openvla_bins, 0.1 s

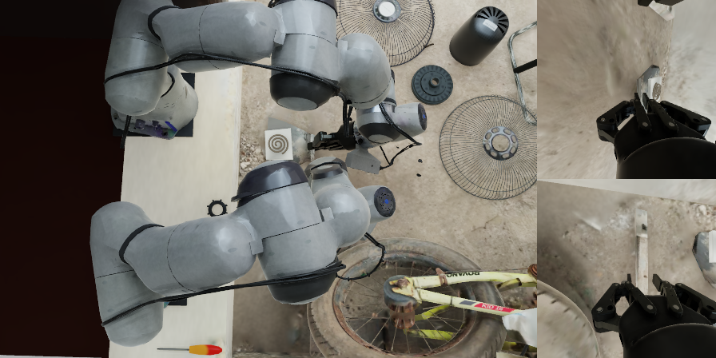R 124 104 1420, -39 17 90, -8 -99 15, 52. L 129 -93 1451, -71 17 69, -71 -13 -69, 14. Camera 1438, 1 -17 -99

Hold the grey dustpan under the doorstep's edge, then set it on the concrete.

128 126 115 128 128 128 151 132 127 124 128 128 128 37
